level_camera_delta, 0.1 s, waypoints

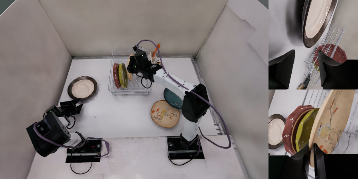R -34 630 545, -50 49 71, 86 39 34, 8. L -383 796 375, 3 49 87, -8 -87 50, 47. Camera 852, 0 86 52, 100 0 0

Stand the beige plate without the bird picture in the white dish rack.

R500528490491498496492 L500500500500500499500
